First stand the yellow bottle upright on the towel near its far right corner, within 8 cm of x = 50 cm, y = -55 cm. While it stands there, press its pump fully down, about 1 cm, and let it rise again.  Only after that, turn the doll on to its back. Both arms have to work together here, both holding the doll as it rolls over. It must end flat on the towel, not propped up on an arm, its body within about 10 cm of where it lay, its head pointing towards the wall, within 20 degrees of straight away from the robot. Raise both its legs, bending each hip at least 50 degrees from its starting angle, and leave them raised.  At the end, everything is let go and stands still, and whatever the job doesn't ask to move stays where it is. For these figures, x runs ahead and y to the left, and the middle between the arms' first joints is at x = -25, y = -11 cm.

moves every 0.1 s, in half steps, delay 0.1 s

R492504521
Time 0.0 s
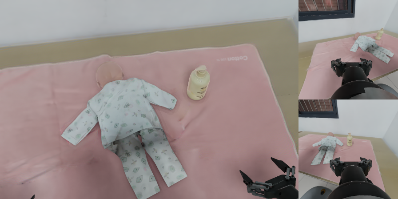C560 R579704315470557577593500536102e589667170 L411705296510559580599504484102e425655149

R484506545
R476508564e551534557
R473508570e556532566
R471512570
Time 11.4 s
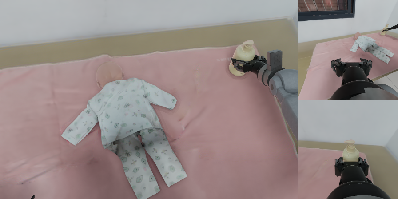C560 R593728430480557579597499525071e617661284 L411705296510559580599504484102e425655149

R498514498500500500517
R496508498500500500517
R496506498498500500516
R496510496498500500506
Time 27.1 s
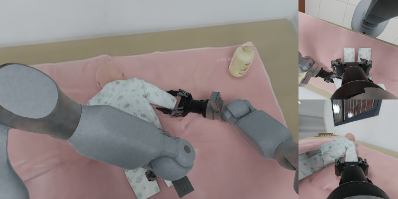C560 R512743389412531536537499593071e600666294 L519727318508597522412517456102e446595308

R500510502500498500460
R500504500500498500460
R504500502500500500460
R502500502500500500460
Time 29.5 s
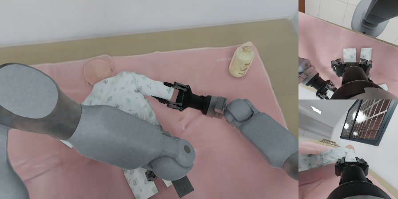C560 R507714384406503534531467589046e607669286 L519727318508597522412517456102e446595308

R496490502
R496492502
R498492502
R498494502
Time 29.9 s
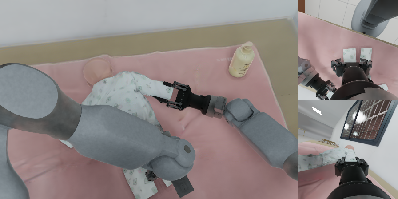C560 R506713384406502534531467589046e607669286 L519727318508597522412517456102e446595308

R500498500
hold
hold
L502510502
L504522504502502498500
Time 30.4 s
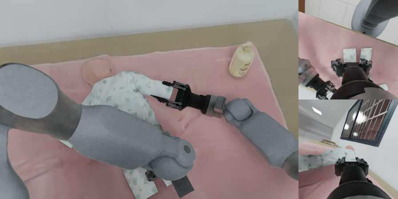C560 R506713384406502534531466589046e607669286 L519727318508597522412517456102e446596308

L506538505502502496500e485554511
L506542503e479566510
L504538498498498496500
L508528503
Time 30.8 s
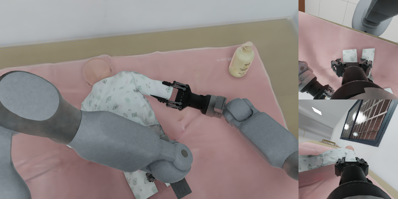C560 R506713384406502534531466589046e607669286 L520734319510597523412519457102e444604310

L502524504
L502520504e484544502
L504516502e478548500
L502514498
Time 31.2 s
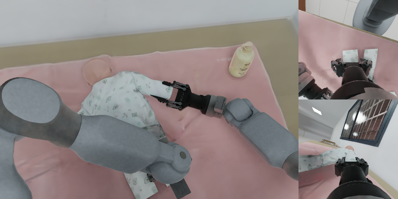C560 R506713384406502534532467589046e607669286 L521739320511597523412520457102e442611310

L504508500
L502508502
L502512502e482536498
L502512500e478544496
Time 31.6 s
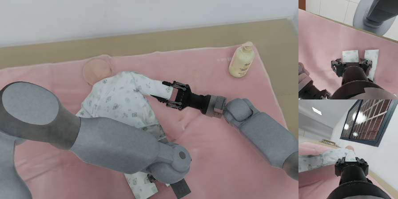C560 R506713384406502534532467589046e607669286 L521740320511597524412520457102e441615310

L502508496498500498460
L504500500500500498460
L502500500500500500460
L500500498500500500460
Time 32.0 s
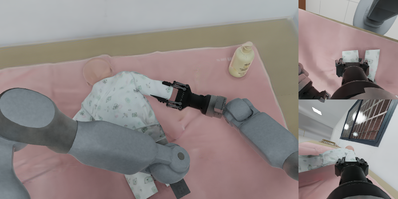C560 R506713384406502534532467589046e607669286 L521742321511597523412521457075e438620310

L502500498500500500460
L502500498500500500460
L502500498500500500460
hold
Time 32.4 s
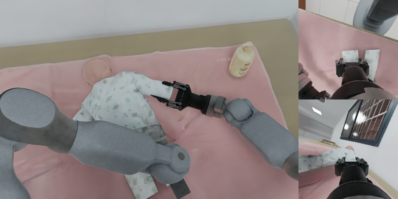C560 R506713384406502534532467589046e608668286 L521742321511597523412521457074e438620310

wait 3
R496480504503500494490 L504488504502500496490
R493462507505498490490 L505476511503500492490
R487434511509496487490 L508456519505500486490e449504491
R481420512511496485490e524476498 L508446525508500483490e437508486
R471400507514494483490e522474500 L510434525510498479490
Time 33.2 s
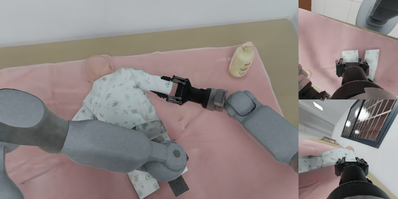C560 R505706386406509534528461588046e611664286 L523736323518595527414528457073e432620308

R465386507514494483490 L509426527512498479490
R461376508516494481490 L509414531514498477490
R455376506518492482490 L509412531514498475490e424502471
R450380501518490480490 L508410525515498473490e419512466
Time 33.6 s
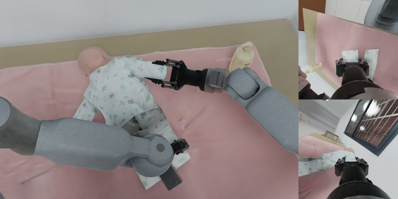C560 R499687388407520532518451585046e615657289 L525721330532588535421545458073e419618305

R448386497518490480490e489466533 L508408519513498471490
R444390495518490478490e480468536 L504404516515498471490
R438390492516492477490 L502404516517498471490
R435394490518490478490 L501402514519498470490e427526449
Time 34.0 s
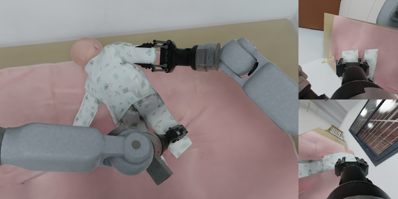C560 R491668387410533529504440580046e613649295 L526703335547576544433564462072e404620297

R433402488518490478490 L499404508517500467490e425536443
R435422486514490477490 L496412500515500465490
R437428486514490477490 L494414499517500467490
R441440486514490477490 L494422495517500467490
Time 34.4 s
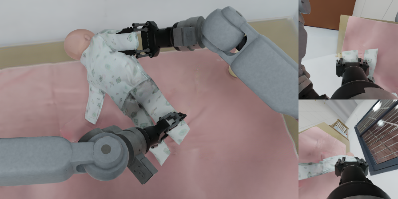C560 R479652385415546527488433574046e606639305 L524684338562557554451582469072e390625286

R447448491514492475490e446454543 L494424495517500467490e454544437
R452462495512494475490e444456539 L495432493517498467490e459548440
R454466498510494477490 L497434494515498467490
R464474501510496477490 L495438491515500467490
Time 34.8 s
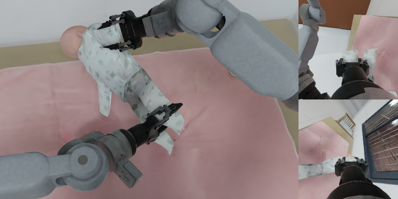C560 R469645382423559526471432567045e596629313 L522670340571535562473594479072e381632274

R468478503510496477490 L491440489515500467490
R473486506508496479490 L485448487513498465490e477540444
R479490508506496482490 L483452484513498465490e481542444
R489496513501494486490 L478464482513498465490
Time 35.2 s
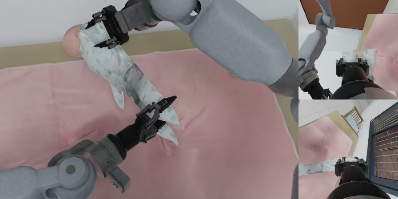C560 R464643381433569526456435562045e587620318 L519659339575510566497599488072e376639264

R495500516499492490490 L471472483511498465490
R500510520495494491490 L465490483509500465490
R504516520493494493490 L459502484509500467490
R504524520492494495490 L451518485509498467490
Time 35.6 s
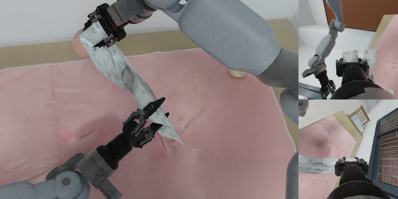C560 R463646381437575519447440560045e581616320 L514654335574485566523597496072e374645255

R506530521490494497490 L449528487507496467490
R504546518488496497490 L450540493501492468490
R500556516488496497490 L454546498499490468490e518554476
R495566512490498495490 L459544504495486469490e524560478
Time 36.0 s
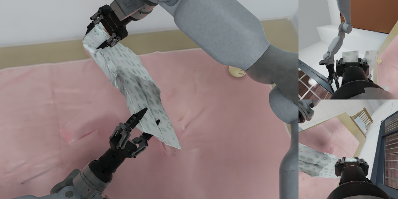C560 R463653384438578510443446561045e576617321 L505658331566464566547588501072e375652250

R493568509492500495490e480506504 L463540513491484469490
R491570505494502495490e484508502 L464536517487484469490
R493570505495502493490 L466534519487484471490
R490568499497500494490 L464532521485484472490
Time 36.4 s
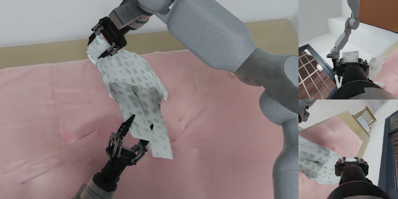C560 R462666386440580507441450564045e572620321 L499666332550456575566575500072e381663247

R490570497497500494490 L462532522485484472490
R490568495499500494490 L460532524485484470490
R491570493499500494490 L460534524485486470490
R493570491499498494490 L455534526485488470490e519532472
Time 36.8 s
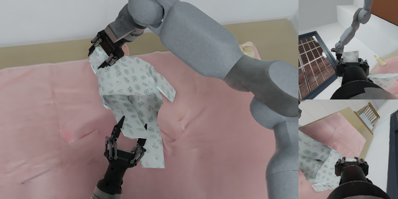C560 R460679386443582506440453565045e568625321 L493673335533457584580559498072e386671245

R493570489497498494490 L453536526483490470490e515528467
R493568489499498492490 L451540526483490470490
R493568487499498492490 L450544523483490470490
R493562485501496492490 L450544521485492472490
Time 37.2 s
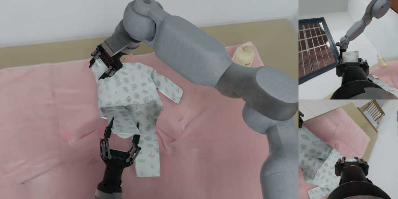C560 R458693384446584505437456564045e565629321 L486681339520464591592540496072e390677240

R495554487501496492490 L456542518486494479490e507514471
R497542490501498494490 L464534515490494483490e507514469
R499534492501498494490 L469528511491494487490
R499528494 L475524510493496489490
